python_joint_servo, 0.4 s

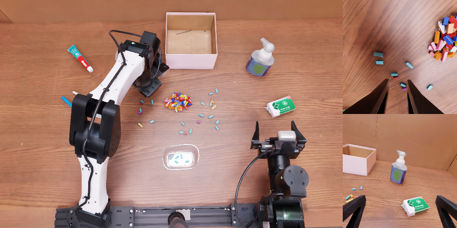R joints -3 1 0 -5 2 -12, 242 -269 178, 99 -9 -10, -7 -98 21, 91. L joints -18 128 105 -67 0 24, 411 114 68, 1 -1 -100, -67 -74 0, 24. Camera 24 31 909, 34 0 -94, -2 -100 0
right.servo_j([-0.048, 0.017, -0.001, -0.081, 0.031, -0.206])
right.gripper.move(0.091)
left.servo_j([-0.311, 2.242, 1.833, -1.161, 0.003, 0.418])
left.gripper.move(0.024)

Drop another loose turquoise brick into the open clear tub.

left.servo_j([-0.276, 2.311, 1.877, -1.146, -0.004, 0.462])
left.gripper.move(0.025)
